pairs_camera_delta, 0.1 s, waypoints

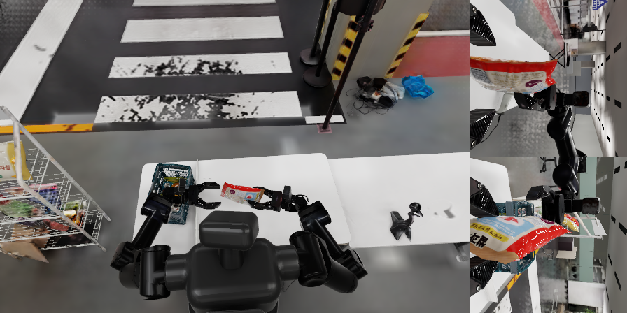R 72 193 1348, -95 -14 27, 27 -81 52, 46. L -68 187 1339, 99 2 16, 7 83 -56, 79. Camera 1524, -1 -56 -83

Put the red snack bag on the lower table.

R: position x=+37 y=+4 z=+5 rotation rx=-4.1 ry=+2.3 rz=+8.2 grip=-3 | L: position x=-33 y=-2 z=-5 rotation rx=-0.1 ry=-0.2 rz=-0.3 grip=+1
